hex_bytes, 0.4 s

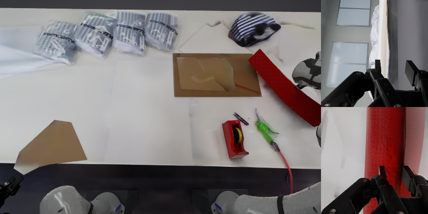R 750 745 433, 24 96 14, -82 28 -49, 32. L -742 904 -29, 58 -2 81, 2 100 1, 44. Camera 902, 0 92 38, 100 0 0

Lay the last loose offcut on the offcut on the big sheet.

800800800800800800FF57FB7EE9CC7ED8158028CD
